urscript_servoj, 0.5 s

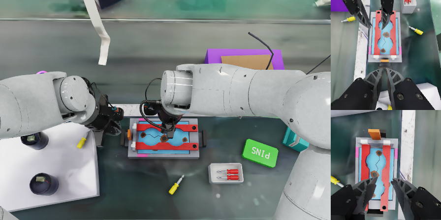R joints -143 77 130 -104 91 31 27, 368 -5 87, 0 18 -98, 100 1 0, 39. L joints 118 70 -95 -119 -86 -2 -33, 336 143 117, 0 -34 -94, -100 -1 0, 5. Camera 96 -2 859, 38 0 -92, 1 -100 1
servoj([-2.4905, 1.3378, 2.2636, -1.8189, 1.5809, 0.5353, 0.4658]) # right
rq_move(129) # right
servoj([2.0568, 1.2194, -1.6616, -2.0726, -1.4931, -0.0371, -0.5826]) # left
rq_move(239) # left

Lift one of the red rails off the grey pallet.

servoj([-2.5415, 1.3577, 2.2550, -1.8038, 1.5845, 0.5228, 0.4195]) # right
rq_move(127) # right
rq_move(243) # left
